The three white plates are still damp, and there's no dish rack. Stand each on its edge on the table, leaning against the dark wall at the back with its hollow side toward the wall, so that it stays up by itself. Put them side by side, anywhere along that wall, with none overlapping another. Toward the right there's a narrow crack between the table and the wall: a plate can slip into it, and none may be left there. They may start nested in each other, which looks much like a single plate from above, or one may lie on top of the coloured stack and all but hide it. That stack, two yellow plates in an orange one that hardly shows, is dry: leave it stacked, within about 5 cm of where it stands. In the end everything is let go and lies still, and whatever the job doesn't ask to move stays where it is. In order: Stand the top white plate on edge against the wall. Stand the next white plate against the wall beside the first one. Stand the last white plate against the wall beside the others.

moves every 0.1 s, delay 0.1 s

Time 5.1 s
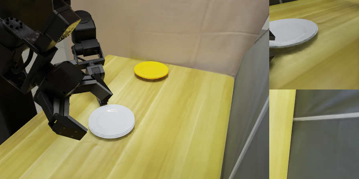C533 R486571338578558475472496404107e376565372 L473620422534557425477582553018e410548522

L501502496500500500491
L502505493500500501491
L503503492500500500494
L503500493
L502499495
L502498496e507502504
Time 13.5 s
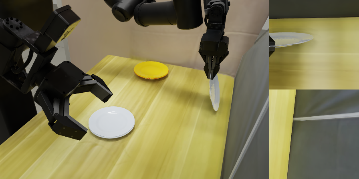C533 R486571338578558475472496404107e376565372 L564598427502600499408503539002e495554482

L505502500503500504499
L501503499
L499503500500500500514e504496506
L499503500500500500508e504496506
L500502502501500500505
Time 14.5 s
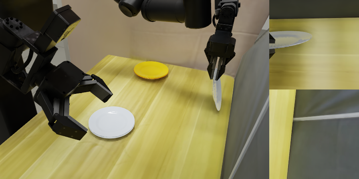C533 R486571338578558475472496404107e376565372 L565598427502600499408502539009e499550482

L511494497497500494505
L513493495496500491505e503496509
L516493494495500489500e502497511
L518493494496500487500
L515495493495500487500
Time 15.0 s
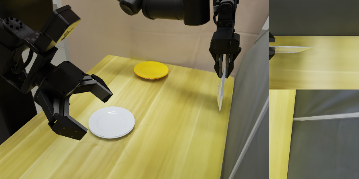C533 R486571338578558475472496404107e376565372 L573595424519598492410520538013e499550485

L511498495495500487500
L508499497495500488500
L507500497495500490500
L505501499496500493500
L503501500498500495500
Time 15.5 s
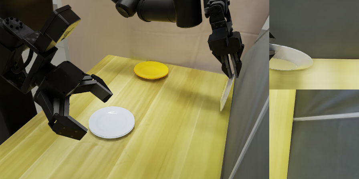C533 R486571338578558475472496404107e376565372 L578594422537591484416541536013e496553488

hold
hold
hold
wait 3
L500497500
L501493500
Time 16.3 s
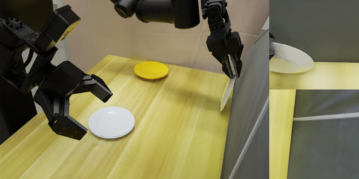C533 R486571338578558475472496404107e376565372 L578593422540590484417543535013e495553489

L500488500
L500484500
L495482502
L491481504
L484479502499495500500
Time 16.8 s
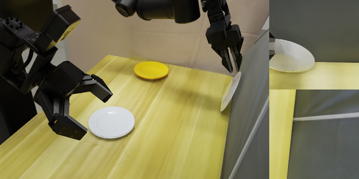C533 R486571338578558475472496404107e376565372 L576586423539590484417543536013e495553490

L479477498500491500500
L485485494499495499500
L493496494
hold
hold
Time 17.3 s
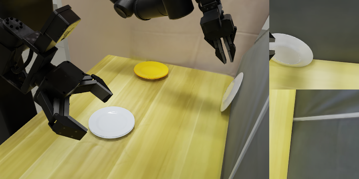C533 R486571338578558475472496404107e376565372 L570581422541590486414543528013e493555490

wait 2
L500501500e499501500
L497506499501503499500e494504502
L492514497501506497500e486510504
L486522496500509495500e477516507
L479528495500511495500e469519510
L473532496500512494500e462520512
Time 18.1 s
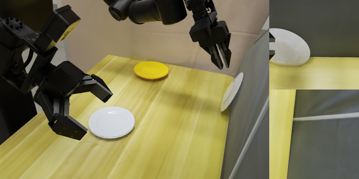C533 R486571338578558475472496404107e376565372 L566588421546587482422549539013e485559493

L467534495499514493500e455521514
L460535496498515494500e449519517
L453533497497516494500e444515519
L446531499496517493500e439511521
L439529501496517494500e436505522
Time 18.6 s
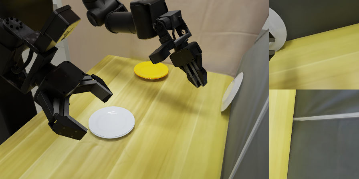C533 R486571338578558475472496404107e376565372 L547602418551578464445563555013e461566501

L433526504496517496500e435499522
L430520505495517497500e436492522
L427516508494516498500e438486522
L425512509495516499500e441481521
L424509511496516501500e446477519
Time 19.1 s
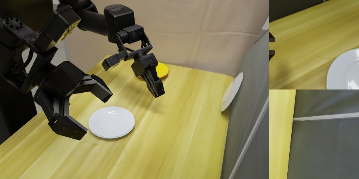C533 R486571338578558475472496404107e376565372 L511610419542569441469572562013e431563512

L428505512495514502500e452474517
L434502513496512502500e458473515
L440500512497511503500e465475512
L451498510497509504500e473478509
L464498509498506503500e481483506
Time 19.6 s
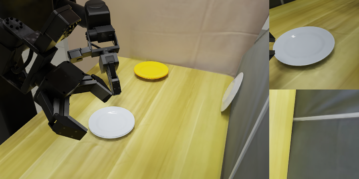C533 R486571338578558475472496404107e376565372 L480610423525565428481576562013e412552519

L479499506499503501500e488489504
L491500502e495496501
L498500501
hold
hold
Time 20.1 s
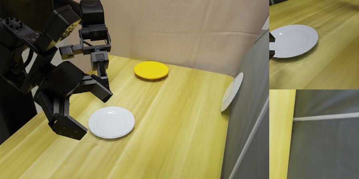C533 R486571338578558475472496404107e376565372 L475610425522564426482577561013e409549520

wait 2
L501509495498501500500
L502518490496500499500
L502524490496500499500
L500524491496500500500e515508503
L501519495497500499500e516505507
L499514498498501499500
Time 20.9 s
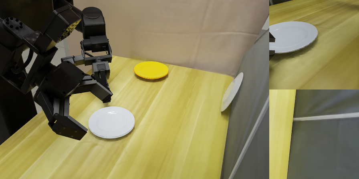C533 R486571338578558475472496404107e376565372 L475620421524558422484582556013e412552519

L499507498
L500504500
hold
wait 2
L501504497500500500496
L501506494
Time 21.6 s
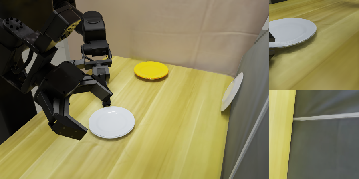C533 R486571338578558475472496404107e376565372 L475622421523558422484582555012e414553520

L502504493
L502501493
L501499494e508502504
L501498496e508501506
L499498497
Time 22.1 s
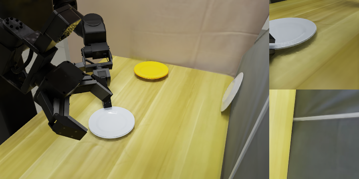C533 R486571338578558475472496404107e376565372 L476622418523558422484582555010e416554519

L501497497
L501497497500500500490
L501498498500500500490
L500499498
L500499499
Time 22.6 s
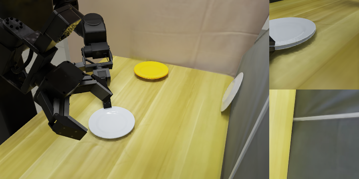C533 R486571338578558475472496404107e376565372 L476622418523558422484581556002e417554519

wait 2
L500495499
L500491499
L500486499
L500483500e502495508
L501483497e503497507
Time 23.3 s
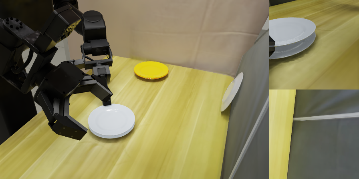C533 R486571338578558475472496404107e376565372 L477616417524558422484582556002e416553520

L501484494
L500490495
L501496498
hold
hold
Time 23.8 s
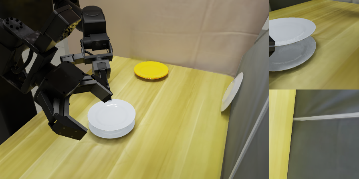C533 R486571338578558475472496404107e376565372 L478613415525558422483582555002e415554519

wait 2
L512500497500492500498
L524500495500483500498
L528500493499481501498
L527501492499482501498e494507481
L529501492500482500498e500509483
L527500491500483500498
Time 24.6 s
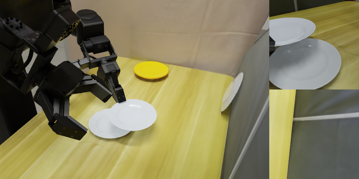C533 R486571338578558475472496404107e376565372 L493613412549558435466582547002e412557509

L527500490499484500498
L528500491500484500498e506512477
L528502491500485500498e513513480
L527503488500487500498
L528507489500487500498
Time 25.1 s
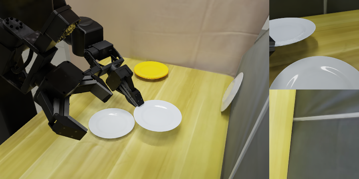C533 R486571338578558475472496404107e376565372 L506614408564558449455582537002e414562498

L529507490499487500498e517513474
L529509491500488500498e526514482
L529509489500490499498
L528511488500492499498
L528512488500492500498e536511485
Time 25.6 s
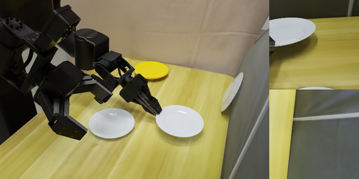C533 R486571338578558475472496404107e376565372 L520619404573558463449582526002e424568485

L529512489500494500498e538510486
L530512487501496499498
L523507492501498499516
L515501493500500499516
L514501494500500500513e525503502
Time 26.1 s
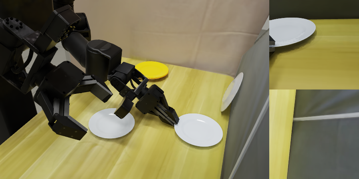C533 R486571338578558475472496404107e376565372 L532623399575557468447582522014e438571479

L518501494e532502502
L517498493
L512499494
L508496497
L507491498e520500507
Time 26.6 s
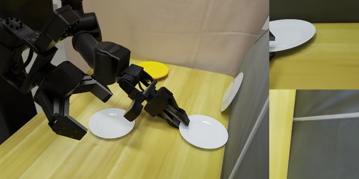C533 R486571338578558475472496404107e376565372 L538623396575558468446581522017e447572478

L506487498500500499482e523499510
L507483497501501498482
L503486497500501499491
L500500500500500500500
L500500500
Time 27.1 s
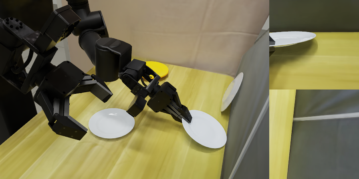C533 R486571338578558475472496404107e376565372 L540617395576556468448583521002e451572480

L499502501
hold
hold
hold
L497495502501500502498
L495489504502500504498
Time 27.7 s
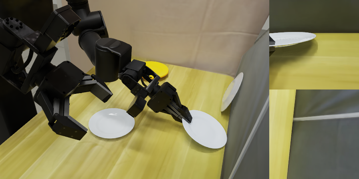C533 R486571338578558475472496404107e376565372 L539617396575559469446581522002e454571480

L497486503503500507498e518498508
L500485501504500509498e527497505
L504481498506501512498
L505479497506501514498
L508479498506500515498
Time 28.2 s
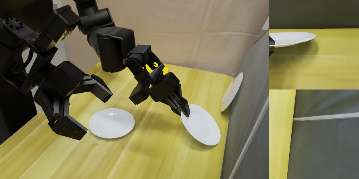C533 R486571338578558475472496404107e376565372 L538611396561575475430566529002e463570480

L510481498506500515498e539489489
L512481498506500515498e542485488
L513482498507500514498
L513483497507500514498
L514484495507500515498
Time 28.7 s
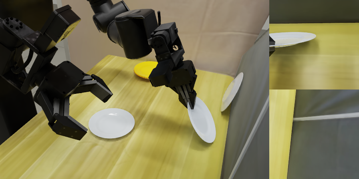C533 R486571338578558475472496404107e376565372 L541603396535592485415538536002e480563473

L516486496507500515498e538474481
L517487496507500515498e539470481
L519489497508500515498
L519492495507499515498
L515496496505499512498
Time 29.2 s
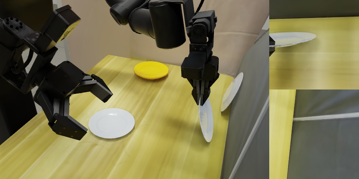C533 R486571338578558475472496404107e376565372 L548598393504600498408505539002e495550462

L511499498504499508498e518476488
L506502500502500504498e515483498
L504503503
L502504504501500499514
L501504504501499499507
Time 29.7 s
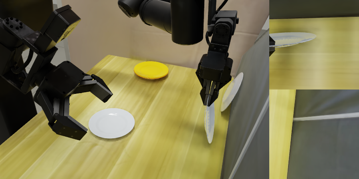C533 R486571338578558475472496404107e376565372 L550598391499600500408499540003e500544458

L501503503501499500505
hold
hold
hold
L503498498499500498500
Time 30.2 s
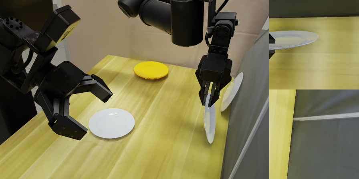C533 R486571338578558475472496404107e376565372 L550599392499600501408499539009e501544459

L505496495499500496500
L509493494497500493505e508493505
L513492493496500491505e510492508
L519491495496500488500
L519492492495500487500
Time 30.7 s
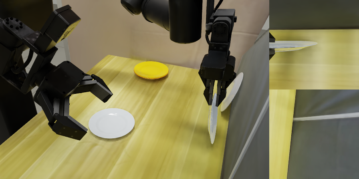C533 R486571338578558475472496404107e376565372 L556596389513599495409514539013e502543461

L515495494495500487500
L512497496495500487500
L509499497495500489500e500505511
L507501497495500490500e500504511
L505500499497500492500
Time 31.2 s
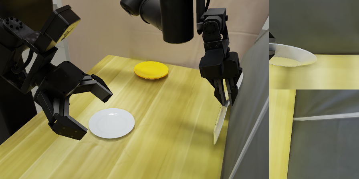C533 R486571338578558475472496404107e376565372 L563593386536592485415539536013e502545464

L502502499498500495500
L501502500
L500502501
hold
hold
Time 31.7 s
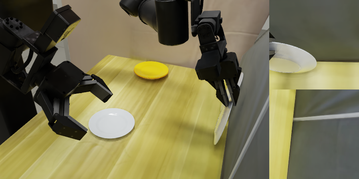C533 R486571338578558475472496404107e376565372 L563594386539591484416542536013e501546465

L501497501
L501494501
L501488500
L500485500
L495483502
L490482505
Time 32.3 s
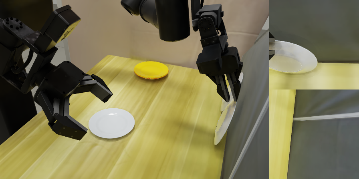C533 R486571338578558475472496404107e376565372 L562589386538591484416542535013e503544467

L487479512
L486475518500499499500e511491521
L492481521500498499527e511490521
L497488517500499499527
L499494515500499500518
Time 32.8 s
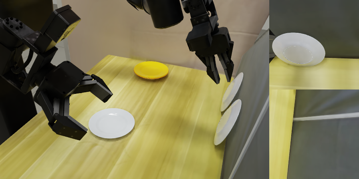C533 R486571338578558475472496404107e376565372 L558579395539591485416542533037e506542475

L499495512
L499497510500499500500
L500498508
L499498507e505493506
L499497508500499500500e506492507
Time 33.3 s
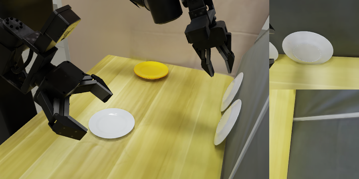C533 R486571338578558475472496404107e376565372 L557578400539591485415542532039e507541480

L501495507
L500497506
L500499504
hold
hold
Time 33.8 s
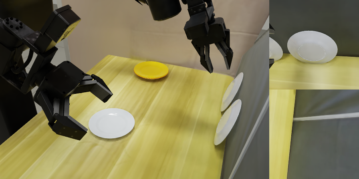C533 R486571338578558475472496404107e375565372 L557577402540591485415542532039e508539482

hold
R500500499e499500500
R500500495498501499500e498499500
R500499489496503499500e495498501
R499500485495503499500e494498501
R500498480493503498500e492497502
R499499478491504498500e489495503
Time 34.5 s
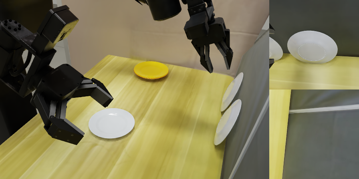C533 R486569331578553467467489406107e373564373 L557577402540591485415542532039e508539482

R498497477489503497500e486494503
R497496478486502498500e484493504
R495496480484501499500e484492504
R497494485483499499500e484492504
R497494489481497501500e483491504
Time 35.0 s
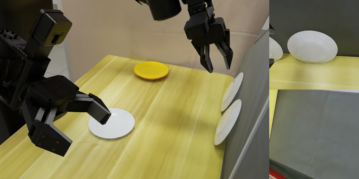C533 R485564319579538451463466414107e366561374 L557577402540591485415542532039e508539482

R499494497479494502500e483490504
R501496507478491503500e481489504
R502500517477488505500e481488504
R504505527477485507500e482487504
R505512537477482509500e482487504
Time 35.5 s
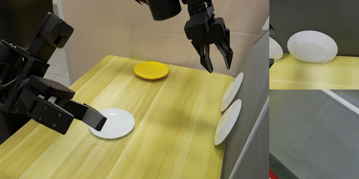C533 R486561325587520455483427434107e357555377 L557577402540591485415542532039e508539482

R504519546478480510500e482486504
R500527554479478512500e483485504
R496535561480476514500e483485503
R491542564482475515500e485486503
R485547565484475515500e486486503
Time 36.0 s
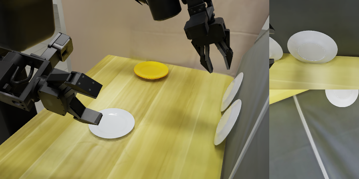C533 R486575354595529485523408468107e349549378 L557577402540591485415542532039e508539482

R478551564485476516500e487486502
R471552562487476516500e488487502
R466550558489477516500e489487502
R463548550491479515500e490489501
R463542544493481513500e492490501
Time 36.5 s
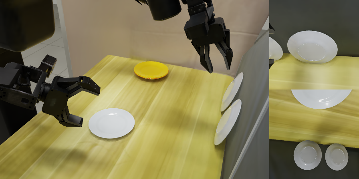C533 R471599383584553514553415504107e344543379 L557577402540591485415542532039e508539482

R465536536493484512500e493491501
R469528529495487510500e494493501
R476520521497491507500e496495500
R485513511498495504500e497497500
R493506505500498502500e499499500
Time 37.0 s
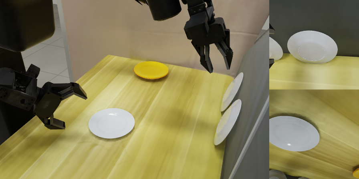C533 R459610394573564523561423520107e342540380 L557577402540591485415542532039e508539482

R498502502
hold
hold
hold
R502508502500500499460
R505514503501500497460
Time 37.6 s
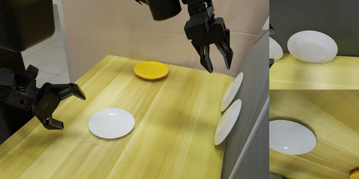C533 R459612394573564524561423520100e342541379 L557577402540591485415542532039e508539482

R506518504501500496460e508510490
R506519502501500497460e508510487
R503519503501499497460
R504517502501500497462
R502513501500500498478
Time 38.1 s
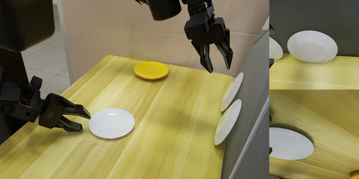C533 R461621396577559525556419518024e346544376 L557577402540591485415542532039e508539482

R502508500500500498490e504504491
R501504500e502502491
hold
hold
hold
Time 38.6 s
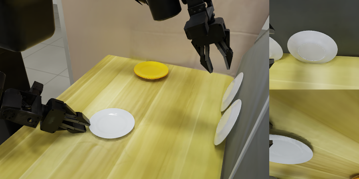C533 R461623396578558525555418518018e347546375 L557577402540591485415542532039e508539482

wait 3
R502502500500500500491
R504504501500500500491
R506503501500500500494
R507501502
R506500502
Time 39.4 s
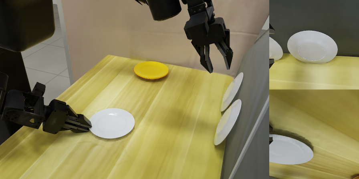C533 R464624396578557525555418518009e348547375 L557577402540591485415542532039e508539482

R505500503e504503493
R503500502500500500491e502502492
R501500501500499500491
hold
hold
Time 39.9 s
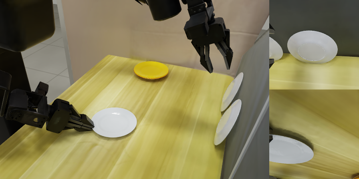C533 R465624397578557525554418518003e349548373 L557577402540591485415542532039e508539482

hold
R500496500
R500492500
R501486501
R501482501
R504481501
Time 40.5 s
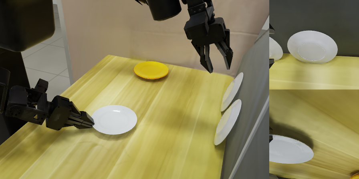C533 R466619397578558525555418518003e348547373 L557577402540591485415542532039e508539482

R506483502
R504489501
R501495500
hold
hold
